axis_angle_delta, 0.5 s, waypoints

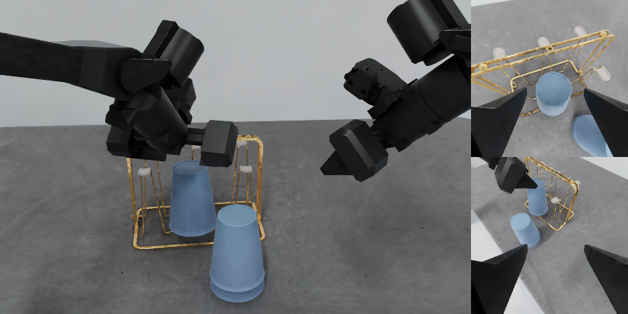R 206 -140 220, 48 50 -72, 71 -70 -1, 75. L 317 75 170, 61 -24 -75, -34 -94 3, 76. Camera -315 43 491, 89 -7 -45, -7 -100 0

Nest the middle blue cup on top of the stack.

right position: 0.0 0.0 0.0; gripper: 7.6
left position: 1.7 -0.8 -4.0; rotation: -0.94 -0.23 -0.26 0.9; gripper: 4.9
